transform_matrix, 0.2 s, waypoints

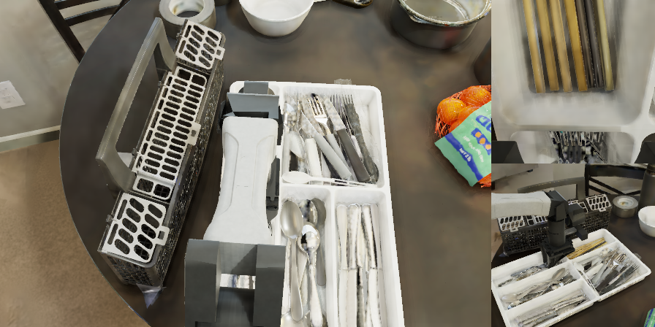R 445 40 27, -1 0 -100, 10 -99 0, 36. Camera 146 -12 759, 49 10 -87, 17 -99 -1
matrix: 0.995 0.101 -0.015 0.445 0.101 -0.995 -0.001 0.040 -0.015 -0.001 -1.000 0.027; gripper: 0.036

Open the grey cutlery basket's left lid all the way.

matrix: 0.989 0.103 0.108 0.443 0.102 -0.995 0.015 0.041 0.109 -0.004 -0.994 0.060
